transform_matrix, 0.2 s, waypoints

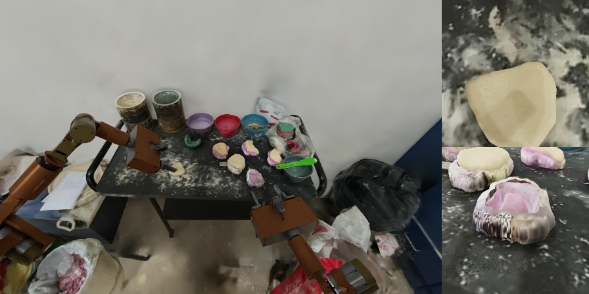R 613 -131 44, 93 28 -23, 29 -96 1, 74. L 727 187 64, 15 -64 -75, -96 -26 3, 72. Base. Camera 294 -2 593, 69 2 -73, 1 -100 -2
right matrix: 0.215 0.292 0.932 0.613 0.075 -0.956 0.283 -0.131 0.974 0.009 -0.228 0.044; gripper: 0.074
left matrix: 0.216 -0.965 0.150 0.727 -0.721 -0.261 -0.642 0.187 0.659 0.030 -0.752 0.064; gripper: 0.072
base: 0.000 0.000 0.000

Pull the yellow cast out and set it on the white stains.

right matrix: 0.217 0.291 0.932 0.613 0.073 -0.957 0.282 -0.132 0.974 0.007 -0.228 0.044
left matrix: 0.216 -0.965 0.150 0.727 -0.721 -0.261 -0.642 0.188 0.658 0.031 -0.752 0.066
